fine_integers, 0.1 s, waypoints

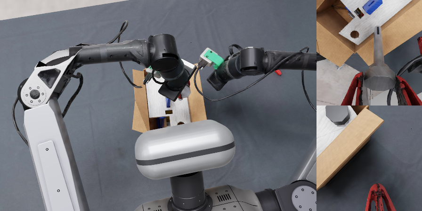R 436 -205 224, 31 25 -92, 62 -78 -1, 0. L 358 -77 364, -2 -25 -97, 67 -72 18, 33. Camera -26 80 1287, 36 -8 -93, -22 -98 0
43610,-20503,22404,-27822,-9642,-5830,0,35787,-7745,36378,27099,10448,-1576,3272

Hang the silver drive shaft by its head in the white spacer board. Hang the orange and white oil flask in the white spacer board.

43556,-20453,22389,-27855,-9575,-5816,0,32880,-7043,32668,27292,11602,-4180,0
